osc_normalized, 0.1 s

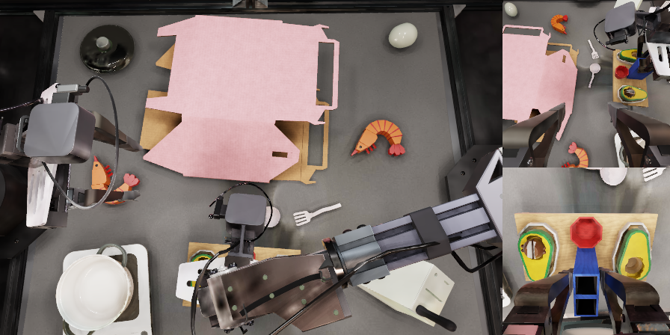R -141 15 124, 1 -1 -100, -7 -100 0, 24. L 2 147 254, 0 -65 -76, -100 0 0, 51. Camera -107 -8 698, 24 1 -97, -1 -100 -1

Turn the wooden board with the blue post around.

[-0.002, 0.001, 0.000, 0.002, -0.003, 0.224, 1.00, 0.000, 0.000, 0.000, 0.000, 0.000, 0.000, -1.00]
